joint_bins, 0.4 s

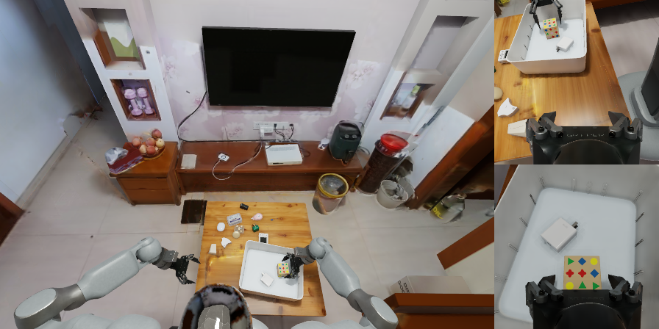R joints -31 35 -28 80 4 -4 -65, 411 -260 40, -3 47 -88, 100 6 0, 87. L joints 24 -10 38 -115 -25 12 53, 325 174 189, 1 -58 -81, -99 11 -9, 87. Camera -66 -45 1394, 68 0 -74, 3 -100 2

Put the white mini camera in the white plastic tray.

139 118 132 148 130 119 113 219 128 128 128 128 128 128 128 217
